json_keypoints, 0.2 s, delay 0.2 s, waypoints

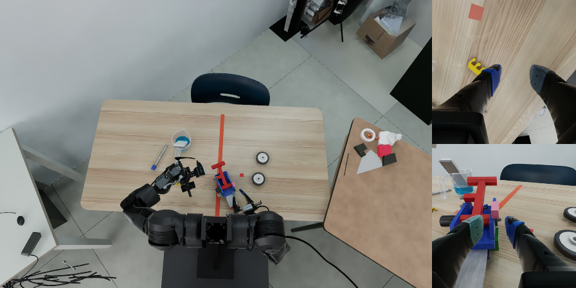R 184 -90 84, 93 37 5, 37 -93 -4, 24. L 228 130 79, 1 -16 -99, -94 -35 5, 32. Camera -41 -6 1324, 35 1 -94, 2 -100 -1
{"right": {"points": [72.2, -134.0, 77.7, 175.6, -69.6, 84.9, 191.8, -110.4, 83.2]}, "left": {"points": [227.3, 148.9, 197.9, 203.9, 120.6, 80.8, 252.3, 138.7, 78.2]}}

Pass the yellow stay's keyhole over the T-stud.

{"right": {"points": [72.4, -134.5, 78.1, 175.5, -69.5, 84.4, 192.0, -110.5, 82.6]}, "left": {"points": [245.3, 147.6, 199.8, 218.7, 137.1, 80.4, 268.4, 154.1, 79.3]}}
